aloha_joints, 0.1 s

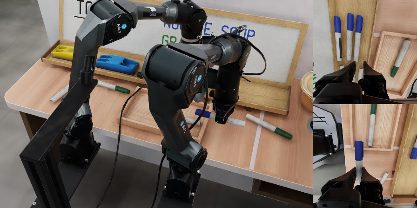R joints -21 72 -41 0 66 -108, 171 -202 96, 0 1 -100, 100 4 0, 16. L joints -37 110 -85 5 65 43, 335 -58 86, 10 1 -99, -98 -18 -10, 22. Camera -516 -281 765, 68 27 -68, 36 -93 0
[-0.648, 1.922, -1.488, 0.085, 1.137, 0.747, 0.22, -0.368, 1.250, -0.719, -0.001, 1.145, -1.893, 0.16]

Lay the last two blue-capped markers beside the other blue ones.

[-0.570, 1.792, -1.306, 0.062, 1.060, 0.704, 0.22, -0.327, 1.278, -0.738, -0.002, 1.132, -1.850, 0.00]
